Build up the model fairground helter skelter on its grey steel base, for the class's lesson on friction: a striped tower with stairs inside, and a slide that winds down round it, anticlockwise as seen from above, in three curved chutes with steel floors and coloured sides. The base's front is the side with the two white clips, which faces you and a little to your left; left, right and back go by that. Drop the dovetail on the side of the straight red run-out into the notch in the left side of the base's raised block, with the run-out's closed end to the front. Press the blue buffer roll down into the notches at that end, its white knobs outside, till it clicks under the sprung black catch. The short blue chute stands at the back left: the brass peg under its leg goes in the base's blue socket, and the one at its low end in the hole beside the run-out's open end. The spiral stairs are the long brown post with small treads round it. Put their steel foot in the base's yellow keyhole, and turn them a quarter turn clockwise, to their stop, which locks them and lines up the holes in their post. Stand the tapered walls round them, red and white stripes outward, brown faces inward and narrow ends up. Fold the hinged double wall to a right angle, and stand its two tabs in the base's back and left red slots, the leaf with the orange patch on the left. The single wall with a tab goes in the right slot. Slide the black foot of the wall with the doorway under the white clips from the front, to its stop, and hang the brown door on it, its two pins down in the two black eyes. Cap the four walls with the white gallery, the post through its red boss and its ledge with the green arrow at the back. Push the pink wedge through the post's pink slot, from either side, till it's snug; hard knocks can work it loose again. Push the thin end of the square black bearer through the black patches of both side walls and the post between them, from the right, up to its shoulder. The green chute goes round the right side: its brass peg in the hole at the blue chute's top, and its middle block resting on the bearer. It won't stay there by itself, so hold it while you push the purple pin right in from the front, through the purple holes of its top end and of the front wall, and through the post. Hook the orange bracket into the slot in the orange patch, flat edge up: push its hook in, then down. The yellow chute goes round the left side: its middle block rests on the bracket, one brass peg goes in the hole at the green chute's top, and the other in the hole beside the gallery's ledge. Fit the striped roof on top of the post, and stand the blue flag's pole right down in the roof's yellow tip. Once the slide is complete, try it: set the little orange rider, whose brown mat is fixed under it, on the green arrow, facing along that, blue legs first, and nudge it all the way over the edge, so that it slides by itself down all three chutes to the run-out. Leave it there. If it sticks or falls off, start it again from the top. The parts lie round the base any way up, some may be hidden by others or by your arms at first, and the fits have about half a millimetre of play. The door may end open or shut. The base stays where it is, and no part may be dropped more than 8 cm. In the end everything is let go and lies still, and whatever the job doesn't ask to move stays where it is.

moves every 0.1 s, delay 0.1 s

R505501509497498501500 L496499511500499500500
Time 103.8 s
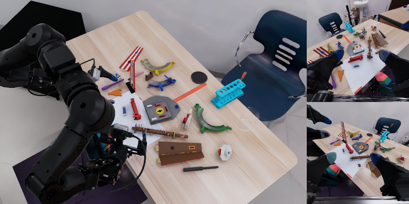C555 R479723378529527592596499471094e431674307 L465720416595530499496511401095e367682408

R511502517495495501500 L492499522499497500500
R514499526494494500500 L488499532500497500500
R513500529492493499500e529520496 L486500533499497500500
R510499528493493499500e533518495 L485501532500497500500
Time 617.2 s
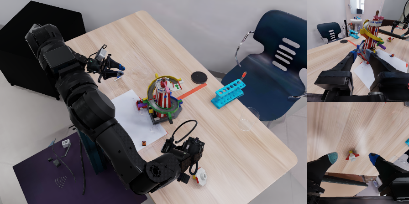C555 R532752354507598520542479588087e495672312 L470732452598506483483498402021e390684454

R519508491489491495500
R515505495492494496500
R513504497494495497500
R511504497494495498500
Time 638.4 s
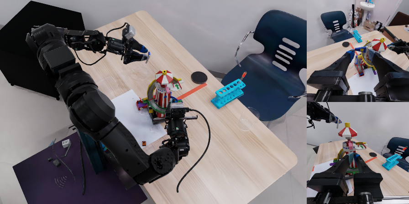C555 R517718408492500600600501508000e496685322 L497699445595530499502490401036e394686455

L524477476503508482490
L523479477503508483490
L516486482501506489490
L513490485501504491490
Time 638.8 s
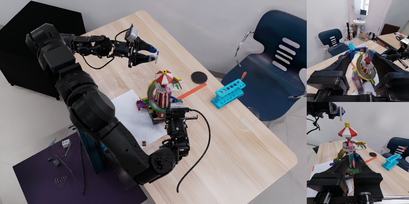C555 R517718408492500600600501508000e496685322 L504691438599510490490496401036e400692452

L512491484502503491490
L512493484501504492490
L510496486500503494490
L508499489500502495490
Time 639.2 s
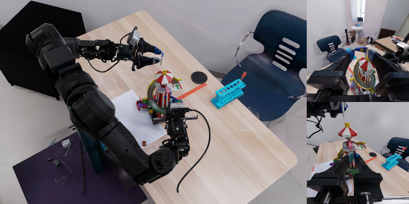C555 R517718408492500600600501508000e496685322 L508689433599500486486500401036e404695451

L507499489500502496490
L505500492500502497490
L503501494500502497490
L502505496
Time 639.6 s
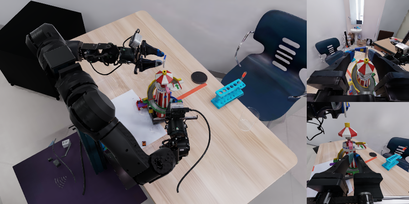C555 R517718408492500600600501508000e496685322 L510689431599496485485501401036e406697449

L502507496
L501506496
L501503496
L500501496
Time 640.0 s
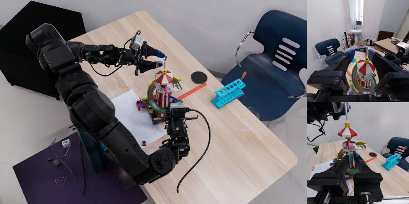C555 R517718408492500600600501508000e496685322 L511690431599495485485502401036e407698449

L500501496
L500501496
L500500496
L500501497
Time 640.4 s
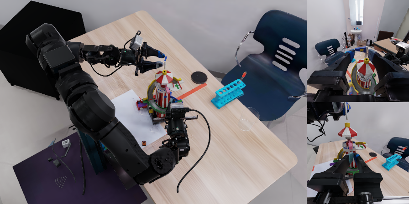C555 R517718408492500600600501508000e496685322 L511690430599495484484502401036e407698449

hold
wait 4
L500501499
L501502498
L501502497
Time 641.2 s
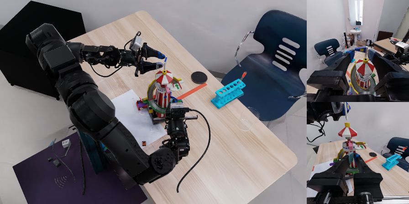C555 R517718408492500600600501508000e496685322 L511691429599495484484502401036e407698448

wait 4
L500499502
L500498504501499500490
L500498504
L500498503
L500499503
L500499503
L500499503
L500499503
L500499503
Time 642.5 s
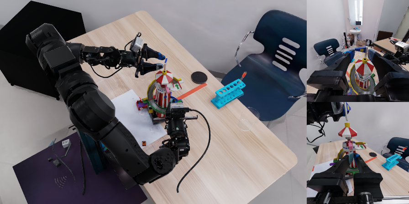C555 R517718408492500600600501508000e496685322 L511691429599495484484502401036e407698448

hold
hold
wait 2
L500502499500500501490
L499504498
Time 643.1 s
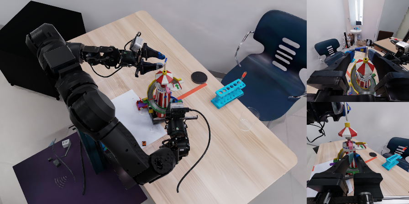C555 R517718408492500600600501508000e496685322 L511691429599495484484502401036e407698448

L499504497
L500504497
L500506497
L500505497
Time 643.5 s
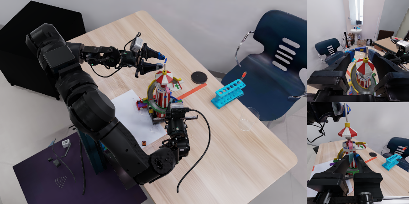C555 R517718408492500600600501508000e496685322 L511692429599496484485503401036e407698448

L500506497
L500505497
L500507497
L500507497
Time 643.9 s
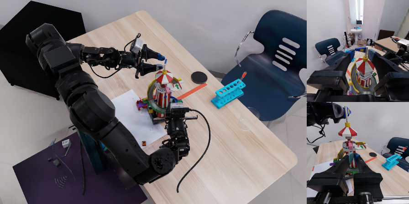C555 R517718408492500600600501508000e496685322 L511693430599495485485503401036e407698448

L500507497
L500508497
L500508497
L499508497
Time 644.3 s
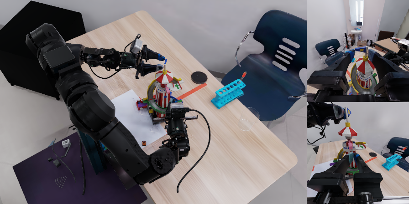C555 R517718408492500600600501508000e496685322 L511693430599493485485503401036e407699448

L499508496499501503490
L499508497500501503490
L500508497500501503490
L500508496
L500500500500500500490
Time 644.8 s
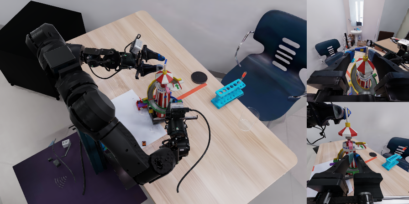C555 R517718408492500600600501508000e496685322 L511694429599493485485503401036e407699447

L500500500
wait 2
L501501502500500502490
L501501503500501504490
L501503501500501504490
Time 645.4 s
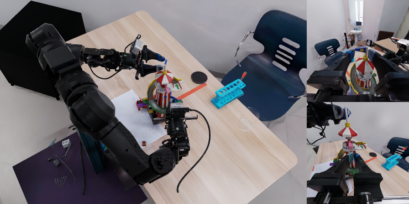C555 R517718408492500600600501508000e496685322 L511694429599494484484502401036e407699447

L500505500
L500505501
L500506501
L500506500
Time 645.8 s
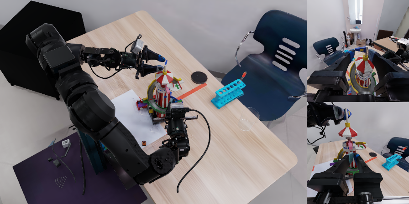C555 R517718408492500600600501508000e496685322 L512694429599496483483501401036e407699448

L500507500
L500507500
L499507500
L499507500
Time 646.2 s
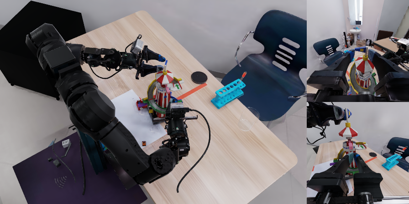C555 R517718408492500600600501508000e496685322 L512694429598495483483502401036e407699448

L499507500
L499507500
L500507501
L500507500
L499507500
L499507501500500503490
L499507501500499504490
L500506502501499505490
L500505502501500505490
L500502502501500503490
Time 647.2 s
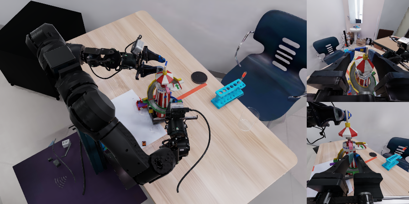C555 R517718408492500600600501508000e496685322 L512696429599498484484501401036e407699448

L500500503
L500501502
L500502502
L500502502
L500502502
L500501502
L500502502
L500502502
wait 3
L500499501
L500496500
L500496500500500500518
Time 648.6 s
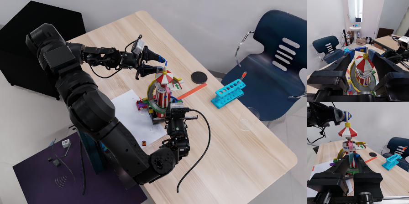C555 R517718408492500600600501508000e496685322 L512696429599500483483501401036e407698448

L500496500500500499518
L497495501500500499515
L494488500499500496500
L486487501499500496500
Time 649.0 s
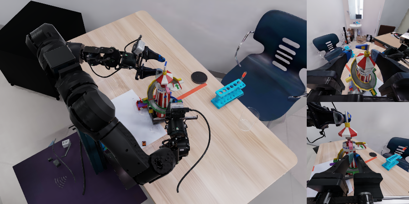C555 R517718408492500600600501508000e496685322 L511698430599504484484502401051e406697449

L480488502499500496500
L474495504499500497500
L470503505499500499500
L470513505500499503500
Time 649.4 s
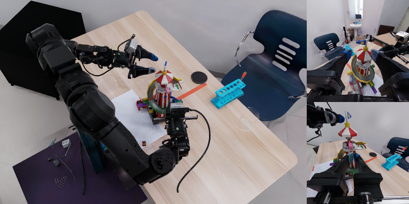C555 R517718408492500600600501508000e496685322 L503698431599504484484501401051e399694450

L471518504500498506500
L473518504500498507500
L474517504500498507500
L474517505500498507500
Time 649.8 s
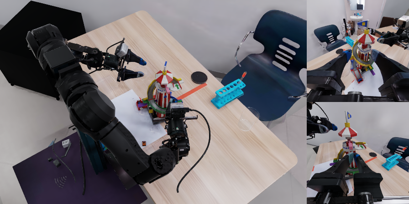C555 R517718408492500600600501508000e496685322 L493707433598515486486501401051e390688451

L475517504500498506500
R499500502 L475518504501498506500
R498500504 L475519504500498507500
R497500506 L476518504500499507500
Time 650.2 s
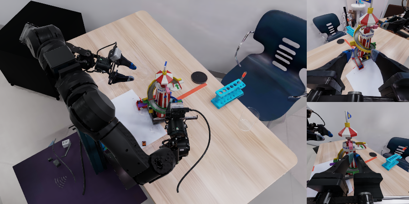C555 R517718408492500600600501508000e496685322 L482718436595530490489501401051e384681453

R497500506 L476518504500498507500
R497499507 L476519505500498507500
R497498507 L477518503500498507500
R498498505 L487509501500499503500
